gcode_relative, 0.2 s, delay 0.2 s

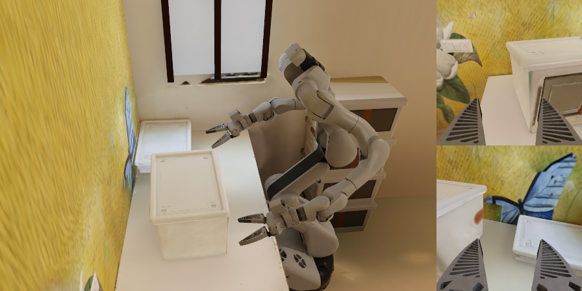R 393 -151 238, 91 11 -41, 16 -98 9, 119. L 324 499 214, 93 -8 -37, -11 -99 -6, 119. Camera 524 1571 1377, -8 -82 -56, -99 10 0

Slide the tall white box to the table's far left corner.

T1 G91 G1 X10.9 Y20.4 Z-12.7 A-1.7 B0.1 C1.9 S118.6
T2 G91 G1 X19.9 Y15.0 Z-11.2 A1.2 B-0.1 C-1.1 S117.8
